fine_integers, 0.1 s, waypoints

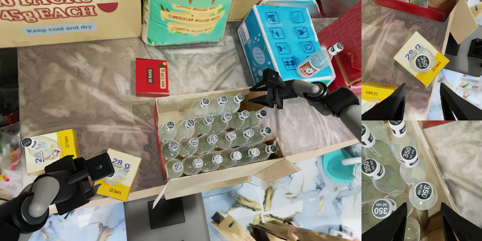R 493 -286 199, 21 60 -77, 94 -34 -1, 39. L 302 227 276, 11 -41 -91, -97 -26 0, 40. Camera 275 113 822, 24 -21 -95, -17 -97 17
49255,-28565,19853,-21571,-15130,-7722,3941,30225,22680,27569,22466,-17247,4934,3988

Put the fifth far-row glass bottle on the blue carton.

49791,-27544,17978,-21674,-15133,-7716,4114,30178,22706,27566,22499,-17198,4951,4111
